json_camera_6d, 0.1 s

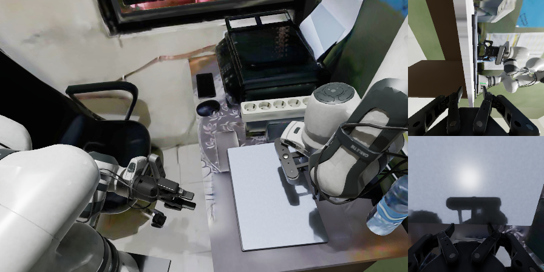R 304 137 762, 17 62 76, -12 -75 65, 89. L -36 190 769, 94 21 -27, -7 -66 -75, 57. Camera 704, -9 -66 -75
{"right": {"position": [0.304, 0.137, 0.762], "rotation": [-0.977, 0.205, 0.053, -0.123, -0.754, 0.645], "gripper": 0.089}, "left": {"position": [-0.036, 0.190, 0.769], "rotation": [0.332, -0.723, 0.606, -0.068, -0.660, -0.748], "gripper": 0.057}}

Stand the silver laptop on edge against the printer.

{"right": {"position": [0.312, 0.138, 0.763], "rotation": [-0.978, 0.204, 0.053, -0.122, -0.752, 0.648], "gripper": 0.089}, "left": {"position": [-0.034, 0.189, 0.770], "rotation": [0.331, -0.723, 0.606, -0.071, -0.659, -0.749], "gripper": 0.057}}
